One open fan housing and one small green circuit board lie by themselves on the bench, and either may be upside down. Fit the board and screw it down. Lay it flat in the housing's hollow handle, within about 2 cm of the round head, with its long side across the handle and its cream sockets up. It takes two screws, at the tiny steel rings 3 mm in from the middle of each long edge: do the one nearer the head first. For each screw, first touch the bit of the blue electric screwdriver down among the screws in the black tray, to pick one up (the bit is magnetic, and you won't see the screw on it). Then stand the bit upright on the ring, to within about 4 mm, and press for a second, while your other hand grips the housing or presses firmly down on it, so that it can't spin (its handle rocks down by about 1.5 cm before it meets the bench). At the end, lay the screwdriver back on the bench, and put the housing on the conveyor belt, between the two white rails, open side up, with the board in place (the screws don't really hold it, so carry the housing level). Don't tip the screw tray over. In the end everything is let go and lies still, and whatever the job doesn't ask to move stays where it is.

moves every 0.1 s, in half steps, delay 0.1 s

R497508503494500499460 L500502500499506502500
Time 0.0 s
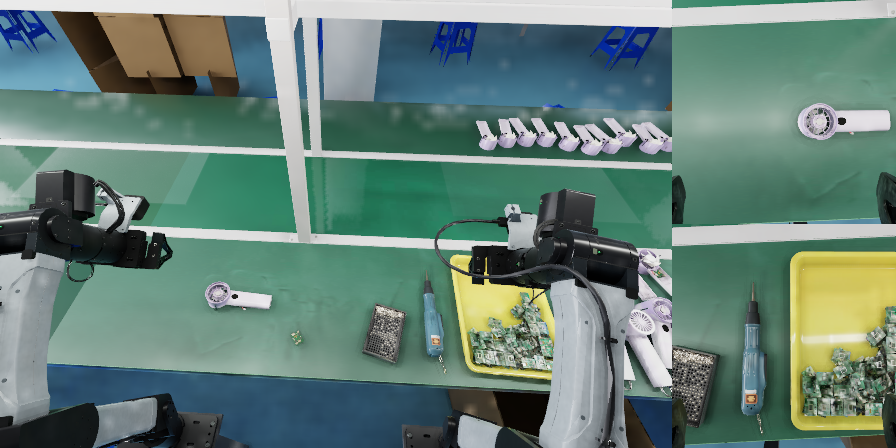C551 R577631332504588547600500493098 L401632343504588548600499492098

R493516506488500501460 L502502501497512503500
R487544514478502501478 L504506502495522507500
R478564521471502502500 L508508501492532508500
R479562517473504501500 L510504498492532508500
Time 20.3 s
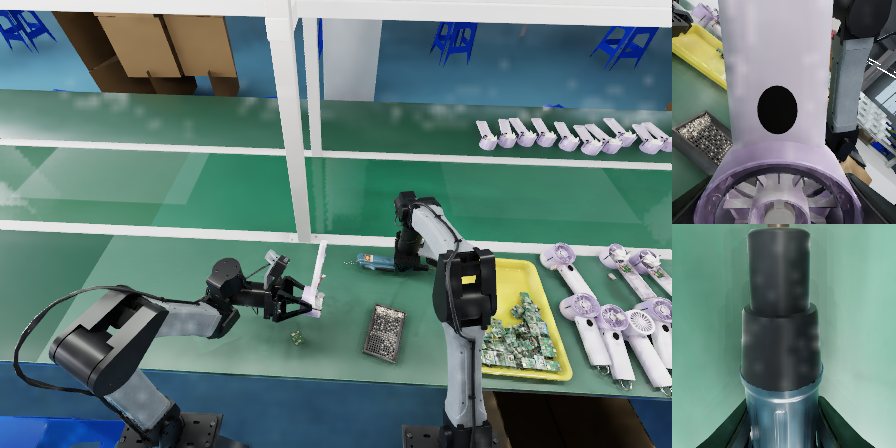C551 R548700376500600499486499401030 L486663330599502489493435424063

R499518497499500502531
R501514498500500500527
R504514495
R505514493
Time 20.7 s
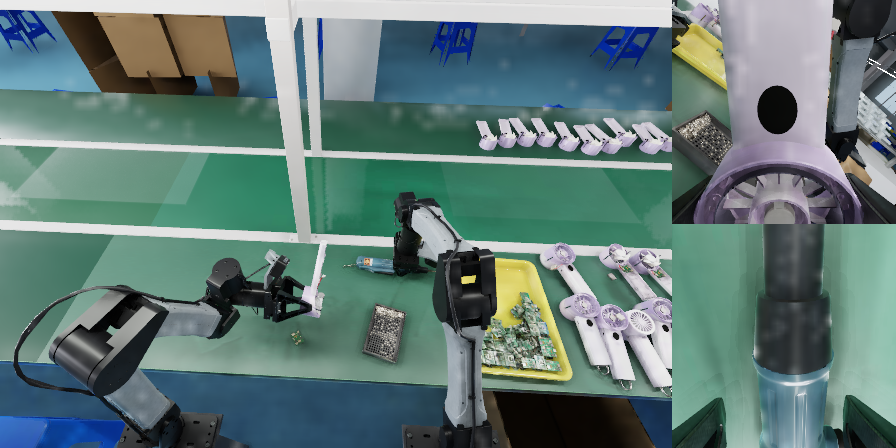C551 R547700376498600500486500401059 L486663330599502489493435424063

R505514493
R506514492
R506514492
R506514492
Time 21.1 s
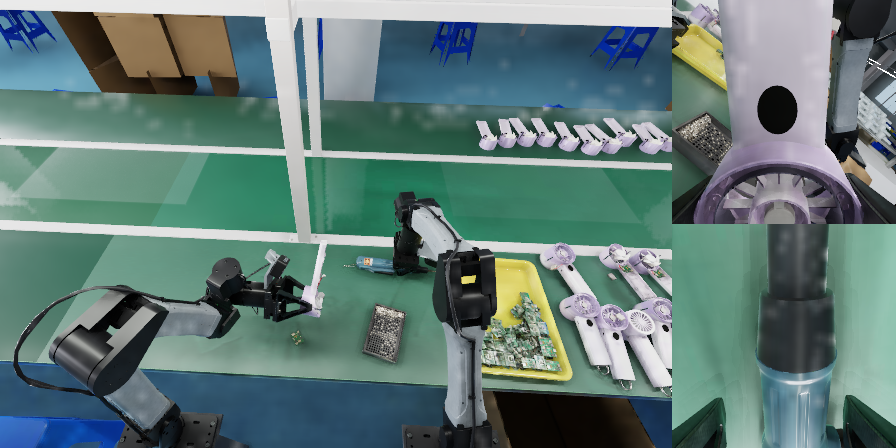C551 R547700376498600500486500401059 L486663330599501489492436424063

R506514492
R506502492
R506490492
R506464492
R506438492
R505426489503494499500
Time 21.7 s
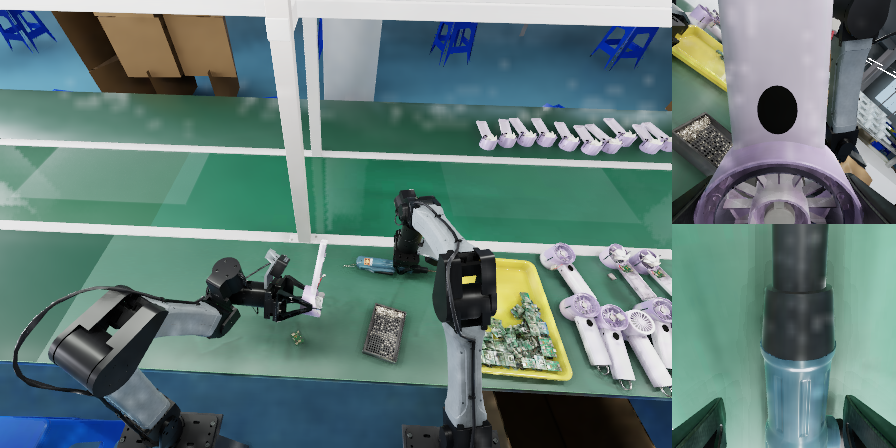C551 R547696378498600502486501401059 L486662330599501489492436424063

R506428481504490500500
R505448474511482500521
R504464480520474500521
R502482481526468500512
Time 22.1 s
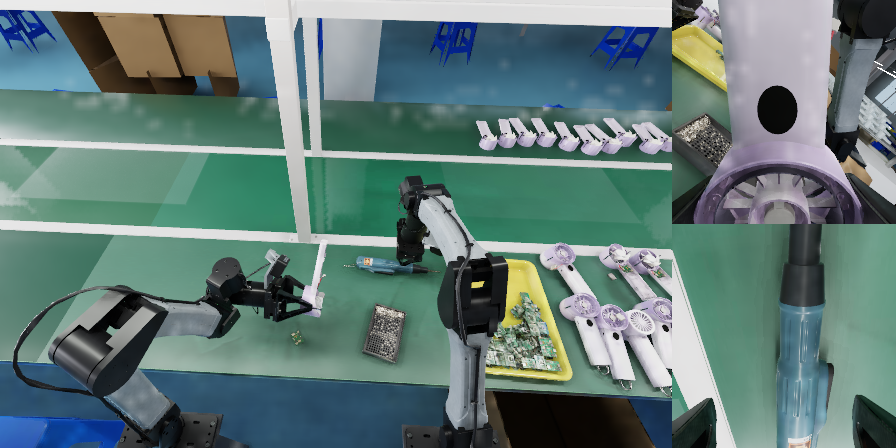C551 R547683375496599510490509401079 L487662330599501489492436424063

R499488493532464501500
R496490500538462503500
R492488503542460503500
R491484505544460504500
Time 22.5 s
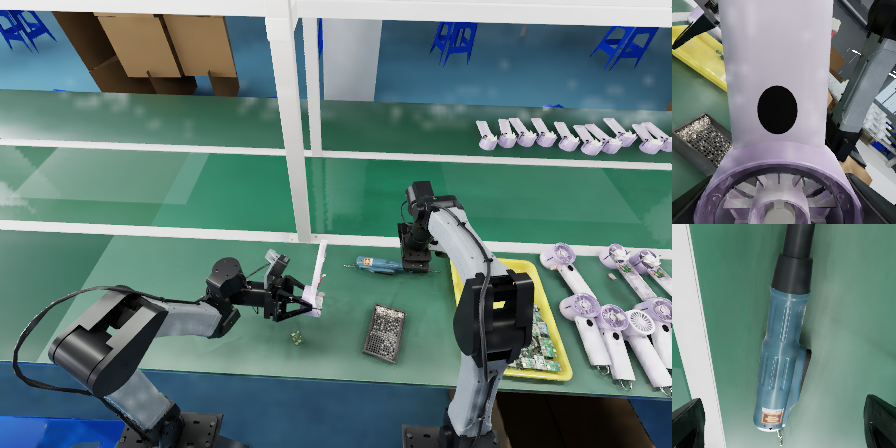C551 R546678370490597523506524403080 L487662330599501489492436424063

R490480507546460505500
R489480506548462506500
R486480503546462505500
R485480500547462503500
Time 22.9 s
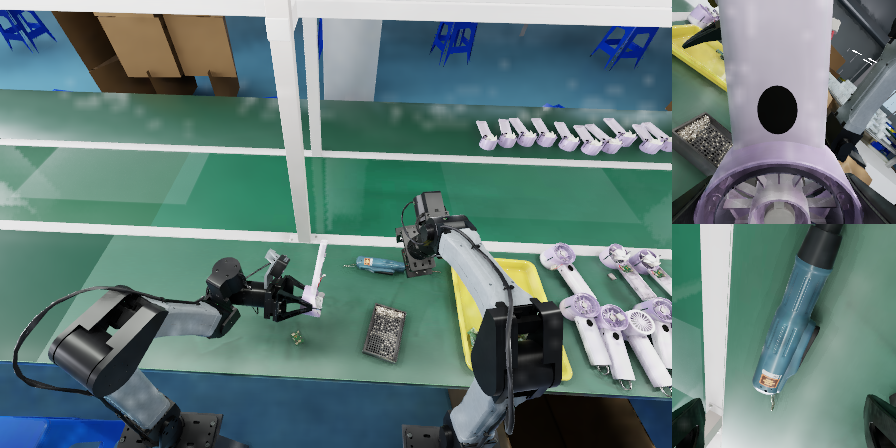C551 R543673367480590539521543412080 L487662330599501489492436424063

R484476502549462504500
R484476497549462504500
R482476496549462504500
R478474495550462505500
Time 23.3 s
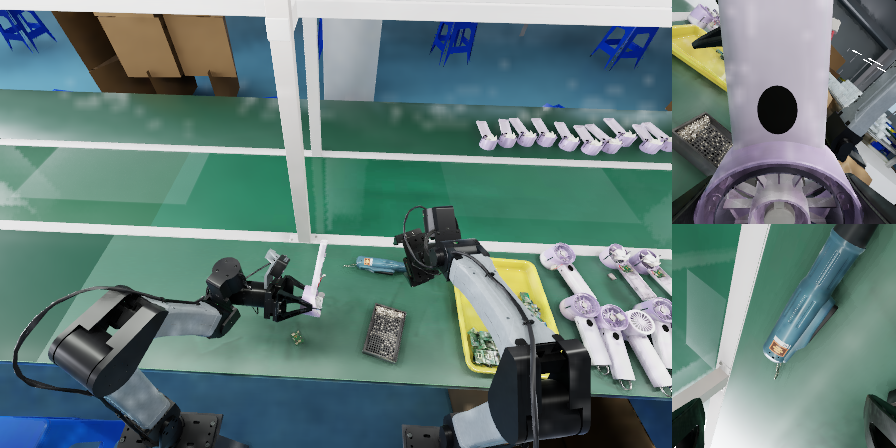C551 R540668363469579553533561428080 L487662330599501489492436424063

R476474494550462505500
R475472491550462505500
R474470491550462505500
R473470488552462505500
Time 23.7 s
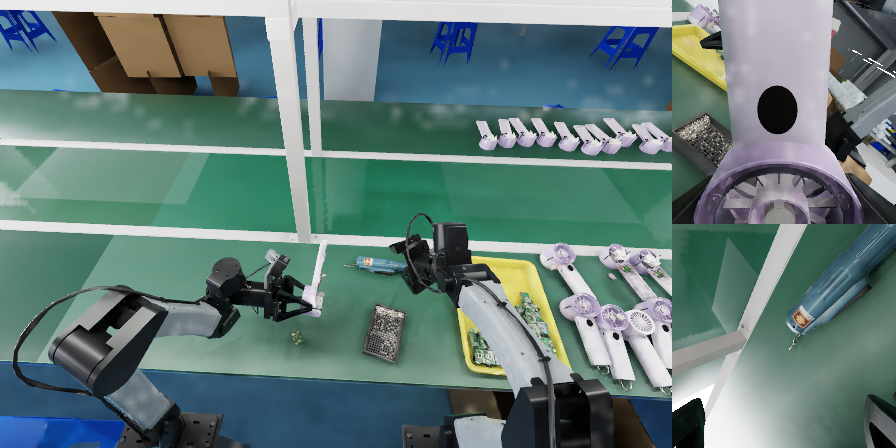C551 R536663358456566561541575448080 L487662330599501489492436424063

R471470487552462505500
R471470487552462505500
R469468486552462505500
R468468484554462506500
